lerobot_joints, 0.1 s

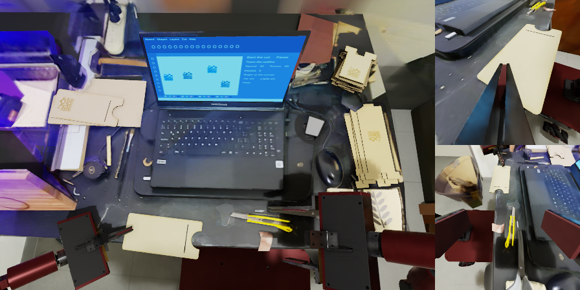R joints 123 -90 -102 -118 62 119 -32, 255 -59 178, 0 70 -71, 100 1 1, 91. L joints -30 -25 109 -134 14 1 -23, 225 342 21, 41 -73 -55, -88 -48 -2, 0. Camera 285 59 717, 26 7 -96, 6 -100 -6
{"right_j1.pos": 123.4, "right_j2.pos": -90.0, "right_j3.pos": -102.4, "right_j4.pos": -117.9, "right_j5.pos": 61.6, "right_j6.pos": 118.9, "right_j7.pos": -32.2, "right_grip.pos": 99, "left_j1.pos": -30.2, "left_j2.pos": -25.0, "left_j3.pos": 109.3, "left_j4.pos": -134.3, "left_j5.pos": 14.1, "left_j6.pos": 0.8, "left_j7.pos": -22.6, "left_grip.pos": 0}

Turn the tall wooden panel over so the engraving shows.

{"right_j1.pos": 123.4, "right_j2.pos": -90.0, "right_j3.pos": -102.4, "right_j4.pos": -117.9, "right_j5.pos": 61.6, "right_j6.pos": 118.9, "right_j7.pos": -32.2, "right_grip.pos": 100, "left_j1.pos": -26.8, "left_j2.pos": -35.6, "left_j3.pos": 108.0, "left_j4.pos": -136.4, "left_j5.pos": 16.1, "left_j6.pos": 2.6, "left_j7.pos": -21.4, "left_grip.pos": 0}
